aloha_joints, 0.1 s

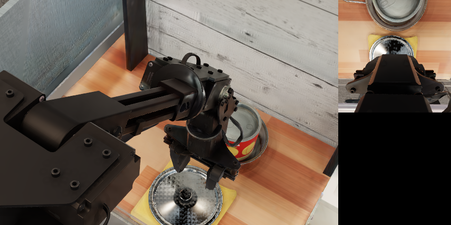R joints 2 11 31 0 50 -1, 263 12 69, -2 0 -100, 6 -100 0, 34. Camera 2 -137 628, 45 33 -83, 59 -80 0
[0.029, 0.185, 0.542, -0.006, 0.872, -0.016, 0.69]

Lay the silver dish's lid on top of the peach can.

[0.041, 0.191, 0.582, -0.008, 0.821, 0.008, 0.71]
